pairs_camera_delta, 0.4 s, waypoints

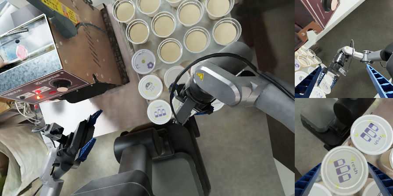R 141 27 622, -9 36 93, -83 -54 13, 100. L -153 84 498, 62 -58 -53, 2 69 -72, 101. Camera 719, -20 6 -98

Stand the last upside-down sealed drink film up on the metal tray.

R: position x=+4 y=-17 z=-44 rotation rx=+0.0 ry=-0.1 rz=+0.0 grip=+1 | L: position x=+0 y=+0 z=+0 grip=+1
